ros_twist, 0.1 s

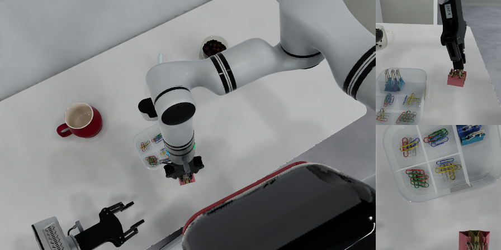R 214 -7 108, -21 6 -98, -31 -95 1, 15. L 207 150 97, -1 -84 -54, -100 1 0, 42. Camera 124 46 806, 27 -18 -95, -55 -83 0

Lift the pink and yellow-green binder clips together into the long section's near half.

right_twist: {linear: {x: 0.050, y: -0.023, z: 0.001}, angular: {x: 0.01, y: 0.00, z: -0.69}}
right_gripper: {position: 0.000}
left_twist: {linear: {x: 0.000, y: 0.000, z: 0.000}, angular: {x: 0.00, y: 0.00, z: 0.00}}
left_gripper: {position: 0.042}
